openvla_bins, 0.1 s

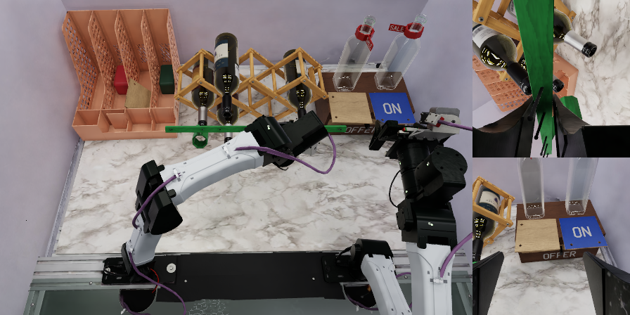R 367 -75 733, 9 -87 49, 100 8 -4, 83. L 51 -74 839, -5 -35 93, 0 93 35, 16. Camera 941, 0 -49 -87

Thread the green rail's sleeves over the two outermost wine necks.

128 128 128 128 128 128 247 128 125 131 128 127 128 0
